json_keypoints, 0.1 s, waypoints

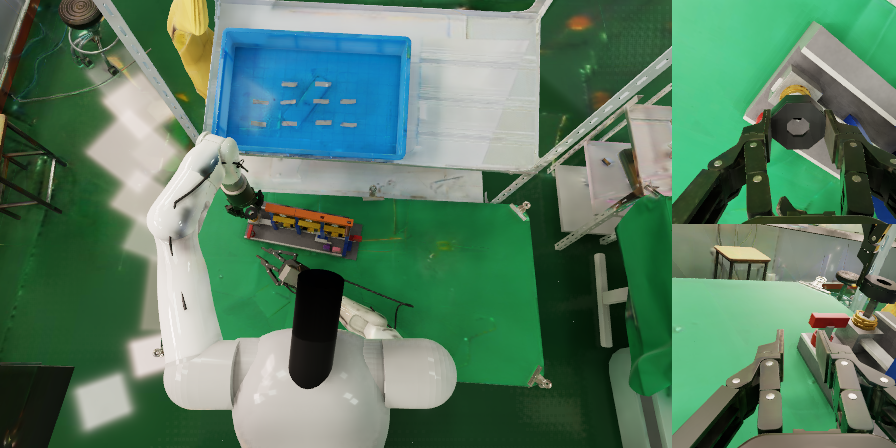R 341 186 77, 56 82 -14, 82 -52 23, 25. L 470 224 109, -1 -1 -100, 45 -89 0, 40. Camera 40 -42 1347, 30 -1 -95, -1 -100 1
{"right": {"points": [273.9, 87.5, 92.9, 322.2, 197.5, 71.3, 359.1, 174.3, 81.7]}, "left": {"points": [471.3, 224.3, 228.8, 483.5, 197.0, 108.9, 456.4, 250.2, 108.9]}}

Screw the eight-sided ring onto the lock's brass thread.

{"right": {"points": [274.4, 87.4, 93.2, 321.6, 197.9, 71.1, 359.1, 174.6, 81.3]}, "left": {"points": [470.7, 225.2, 216.9, 474.8, 215.3, 96.9, 466.0, 233.3, 96.8]}}
